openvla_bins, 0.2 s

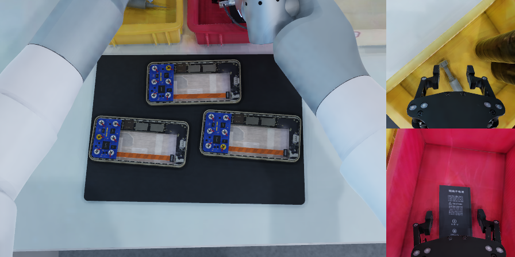R 85 -240 953, -4 -35 94, 98 -19 -3, 70. L -142 -248 934, -24 -16 96, 63 -77 3, 41. Camera 861, -8 -32 -94

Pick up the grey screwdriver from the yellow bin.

128 124 115 128 128 128 255 129 131 138 128 128 128 147
